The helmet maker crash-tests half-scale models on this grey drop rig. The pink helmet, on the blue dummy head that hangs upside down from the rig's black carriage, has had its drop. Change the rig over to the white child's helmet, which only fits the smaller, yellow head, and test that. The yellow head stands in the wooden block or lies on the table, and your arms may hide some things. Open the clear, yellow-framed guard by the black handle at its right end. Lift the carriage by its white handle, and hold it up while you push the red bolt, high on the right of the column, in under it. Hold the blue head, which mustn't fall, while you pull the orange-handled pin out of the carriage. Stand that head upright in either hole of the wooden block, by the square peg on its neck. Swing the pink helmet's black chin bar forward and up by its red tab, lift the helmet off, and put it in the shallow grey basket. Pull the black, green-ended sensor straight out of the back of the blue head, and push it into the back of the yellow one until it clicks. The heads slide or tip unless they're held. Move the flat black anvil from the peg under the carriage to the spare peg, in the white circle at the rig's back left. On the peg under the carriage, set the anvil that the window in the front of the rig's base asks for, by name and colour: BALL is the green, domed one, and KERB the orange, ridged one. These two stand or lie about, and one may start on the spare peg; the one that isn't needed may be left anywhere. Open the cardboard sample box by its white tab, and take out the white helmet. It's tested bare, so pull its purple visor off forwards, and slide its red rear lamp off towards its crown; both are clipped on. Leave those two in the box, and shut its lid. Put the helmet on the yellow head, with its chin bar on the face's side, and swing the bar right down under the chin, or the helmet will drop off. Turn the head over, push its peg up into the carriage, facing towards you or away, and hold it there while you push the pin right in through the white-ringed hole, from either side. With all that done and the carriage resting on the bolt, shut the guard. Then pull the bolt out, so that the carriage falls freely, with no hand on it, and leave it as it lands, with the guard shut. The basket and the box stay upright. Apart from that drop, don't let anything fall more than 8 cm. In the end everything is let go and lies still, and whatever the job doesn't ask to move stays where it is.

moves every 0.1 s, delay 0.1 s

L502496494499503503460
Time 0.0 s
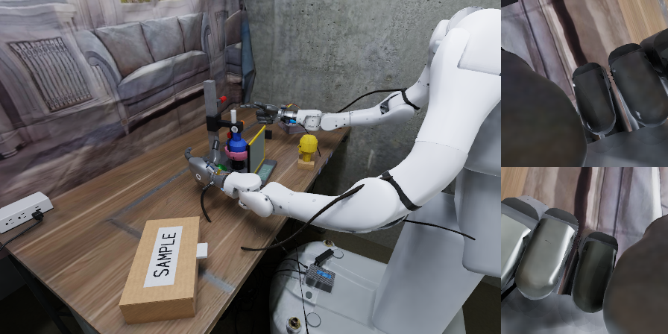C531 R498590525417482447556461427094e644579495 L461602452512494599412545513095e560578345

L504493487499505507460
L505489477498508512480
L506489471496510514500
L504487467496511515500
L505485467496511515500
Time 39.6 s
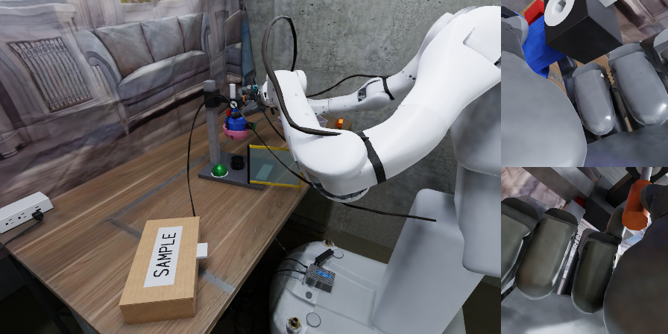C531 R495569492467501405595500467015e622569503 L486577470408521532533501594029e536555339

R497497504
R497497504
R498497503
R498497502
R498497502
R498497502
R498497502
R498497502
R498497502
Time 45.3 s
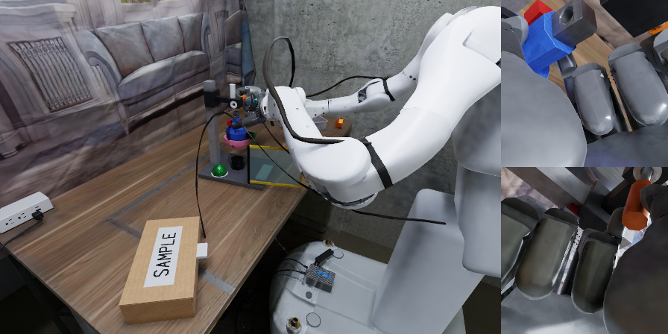C531 R492569486466500406594500466015e622570501 L487587470408521533533501594029e539558338

R497501490
R498501494
R499501495
R498501494
R498501492
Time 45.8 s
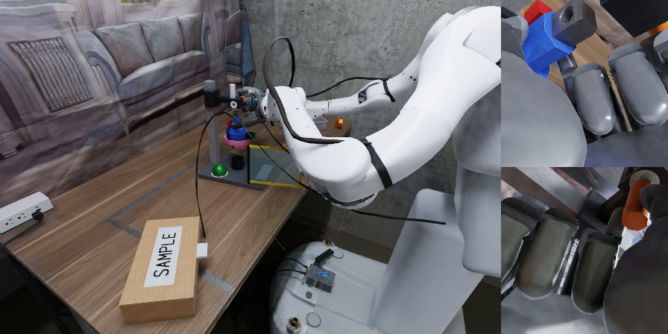C531 R491569483466500406594500466015e622570500 L487586470408521533533501594029e539558338

R498500492
R498501494
R499501496
R499501496
R499501496
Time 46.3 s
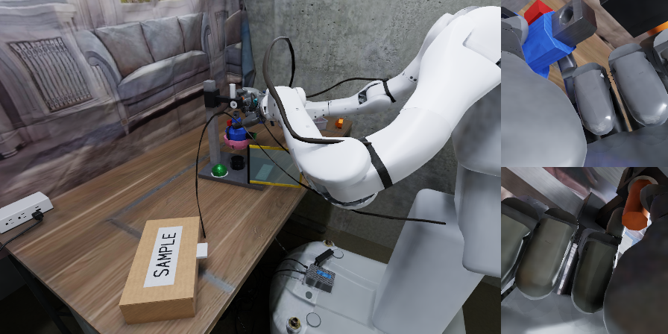C531 R490569481466500406594500466015e622571500 L487587470408521533533501594029e539558337

R499500496
R499501496
R499501496
R499501496
R499501496
R499501496
R499501496
R499501496
R499501496
R499501496
R500501496500500499528 L513500495
R500501496500500499528 L526500490
R500500496500499500520 L537501486498500493490
L538501484497499486490
L523495488498499491490
R504500513 L512493490498498490490
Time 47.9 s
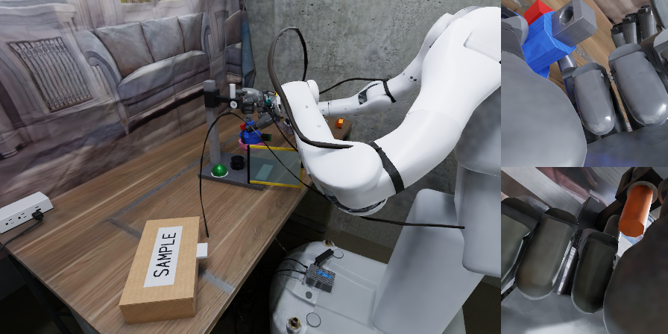C531 R490569480466500406594500466037e623571500 L500586464410533530532499595029e541558335

R509500524 L511497488497496484490
R516495530506504502500 L510494489497496482490
R522489528512508505500 L506492488497495482490
R525485516515509508500 L506492489496495482490
R525486506515508508500 L507493490496494482490
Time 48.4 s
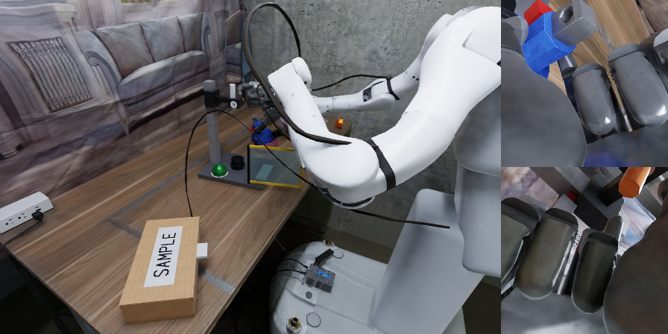C531 R498566491459511410591510460037e631570505 L508585458425563521524497597029e538556337

R524485502515507508500 L506494491497494483490
R523484504516507507500 L508495491497494482490
R522483504516507508500 L508495491496494482490
R521482504516507508500 L508496491496494482490
R520482504516506508500 L509498491496493481490
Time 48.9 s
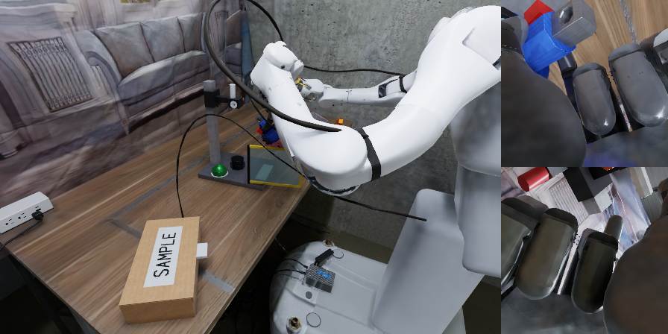C531 R508558492445529422582535455037e647568511 L513582453448585509513497599029e534553340

R519481504516506509500 L509498491496493481490
R518481503516505509500 L510498491496493481490
R517482502516505509500 L510498491496493481490
R516481501517504509500 L510499491496494481490
R516482499517503509500 L510499491496493482490
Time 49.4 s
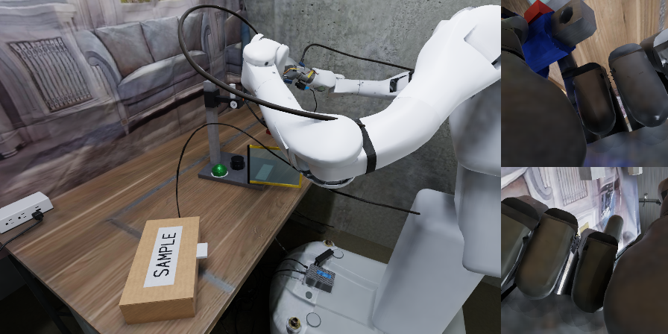C531 R517550493434541437571559463037e658564514 L518580449479598498501502600029e532549339

R516481498517502509500 L510498492497493481490
R516482495517501509500 L511498492497493481490
R515483493517500509500 L510499492496493481490
R515484492517499509500 L511499492496493481490
R515486491517498509500 L511499492497493480490
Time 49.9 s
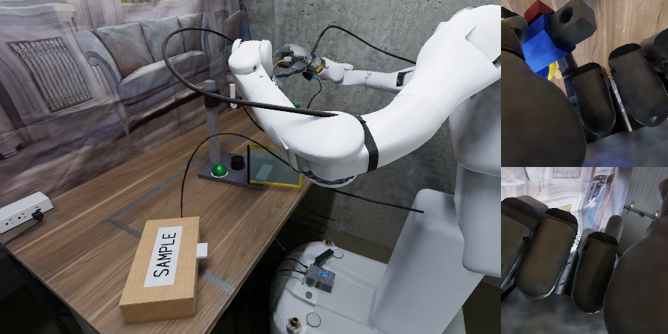C531 R524542490426547452560578484037e664560516 L524577445512599492490509599029e532547338

R515487489517497509500 L511499492497493480490e501493490
R515489487517497509500 L511500492496493480490e501492489
R515490486517496509500 L511500492496493481490
R516493485517495509500 L511500493497493481490
R516494485517494508500 L512500492496493480490
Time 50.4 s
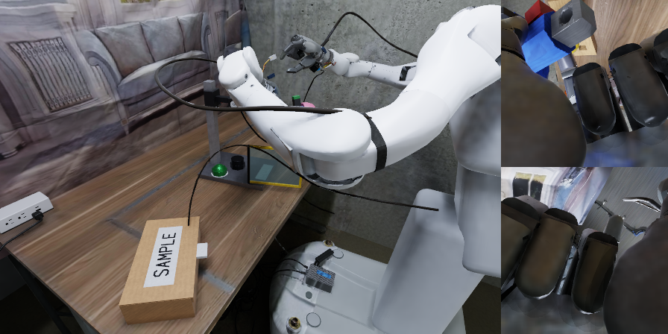C531 R531538484421548462547587513037e666556518 L529575442545589490483519597029e533545334

R516496484517494508500 L512500492496493480490
R517497484517493508500 L512500492497493480490
R518499483516492508500 L511501492497493480490e506496487
R518501484516492508500 L510501493496493480490e505495487
R519503484516492507500 L511502493495493481490
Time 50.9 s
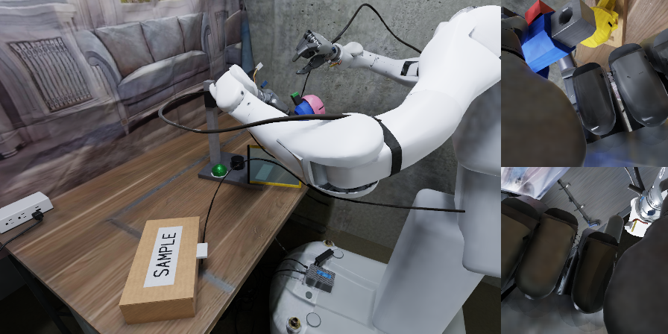C531 R539539475420549466532584543037e667552520 L534574438573568493480532593029e536546329

R520503484517492507500 L512502493496493480490
R522504485517492507500 L513502492496494480490
R524506485516491507500 L513502492496494480490
R525509486516491506500 L512503492495494480490
R524509488515492506500 L512504493495494482490
